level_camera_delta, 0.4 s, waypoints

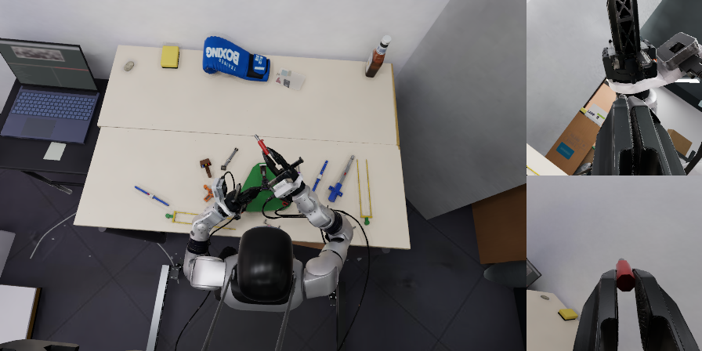R 21 707 312, -64 -44 63, 75 -55 37, 12. L -6 803 241, 77 -57 29, -13 -58 -80, 0. Camera 1079, 1 94 33, 100 -1 0

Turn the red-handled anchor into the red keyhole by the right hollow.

R489564546446502475488 L494541494517492530500
